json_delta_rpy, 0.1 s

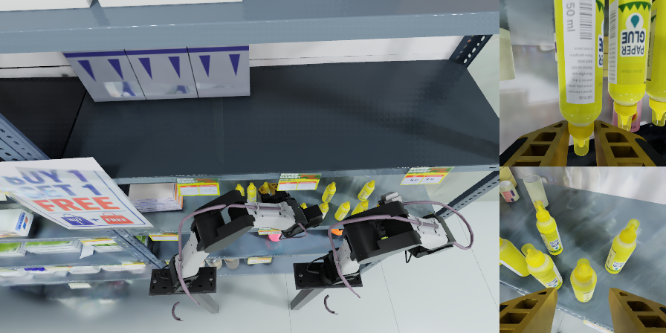R 166 -381 122, 81 29 -51, 34 -94 -1, 43. L 267 -49 110, 90 33 -28, -34 94 1, 19. Camera -183 16 984, 52 -1 -85, -4 -100 -1

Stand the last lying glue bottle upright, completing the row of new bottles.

{"right": {"position": {"x": 3.5, "y": 1.9, "z": -2.1}, "rotation": {"roll": 0.3, "pitch": 0.1, "yaw": 0.1}}, "left": {"position": {"x": 0.5, "y": 0.4, "z": -1.1}, "grip": 0.07}}
